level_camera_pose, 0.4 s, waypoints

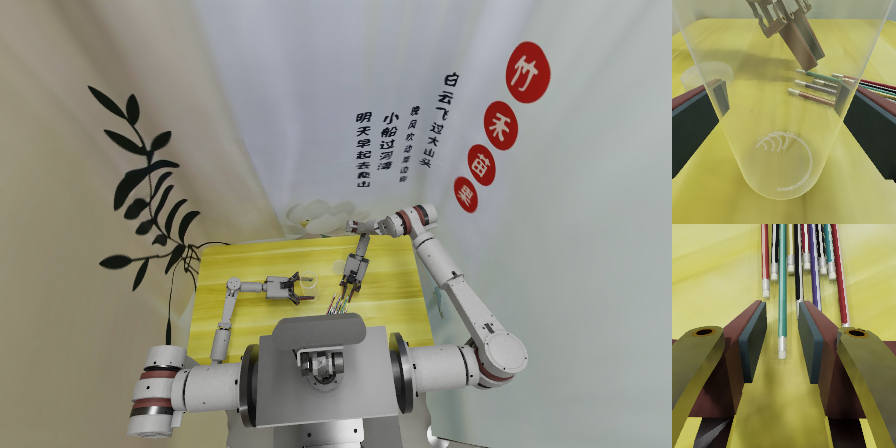R 27 1317 433, -25 76 -59, -92 -1 39, 22. L -114 1283 459, 94 34 9, 10 1 -100, 70. Camera 1352, -1 86 51, 100 1 0
R507829358475576441408499539022 L472821365594534509510501400070

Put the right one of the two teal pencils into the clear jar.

R507834358475577441408500538022 L472821365594534509510501400030
